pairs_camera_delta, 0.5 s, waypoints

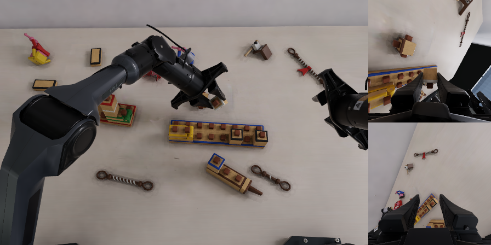R 297 -31 584, -3 -11 99, 54 84 11, 47. L 80 -60 717, 67 38 63, 72 -51 -46, 31. Camera 698, 0 -47 -88

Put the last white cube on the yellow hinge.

R: position x=+0 y=+0 z=+0 rotation rx=+0.0 ry=+0.0 rz=+0.1 grip=+1 | L: position x=-55 y=+26 z=-37 rotation rx=-34.7 ry=-22.3 rz=-33.1 grip=-31
